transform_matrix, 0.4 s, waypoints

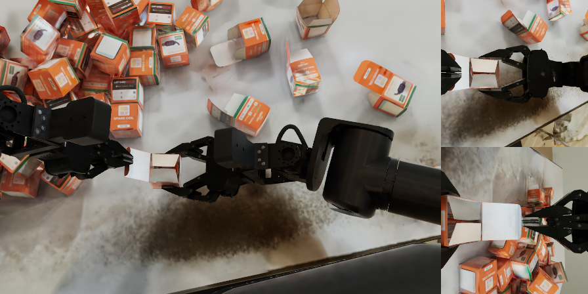R 353 87 58, 20 90 -39, 97 -22 -2, 47. L 370 154 135, -13 -57 -81, -97 23 -1, 0. Camera 164 41 828, 27 -6 -96, -20 -98 0
right matrix: 0.103 0.974 0.199 0.353 0.381 -0.224 0.897 0.087 0.919 -0.017 -0.394 0.058; gripper: 0.047
left matrix: -0.187 -0.974 -0.127 0.370 -0.790 0.226 -0.570 0.154 0.584 -0.006 -0.812 0.135; gripper: 0.000

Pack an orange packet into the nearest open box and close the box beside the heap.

right matrix: 0.103 0.974 0.199 0.354 0.380 -0.224 0.897 0.087 0.919 -0.017 -0.393 0.058; gripper: 0.004
left matrix: -0.188 -0.974 -0.128 0.370 -0.790 0.227 -0.569 0.155 0.583 -0.006 -0.812 0.134
